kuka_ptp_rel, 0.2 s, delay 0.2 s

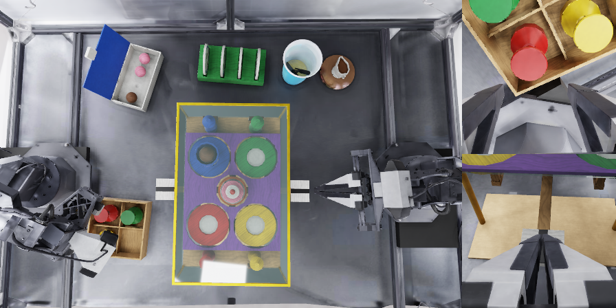R joints 5 -50 68 -19 7 20, -19 -180 224, -6 91 -41, 100 7 0, 0. L joints -33 -33 55 0 68 0, -87 325 121, -1 0 -100, -85 53 1, 52. Camera -2 -7 865, 9 1 -100, 0 -100 -1

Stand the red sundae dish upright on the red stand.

L: PTP_REL {A1 0.45, A2 2.25, A3 1.86, A4 -0.03, A5 -4.11, A6 0.47}
L: GRIP(52.1)
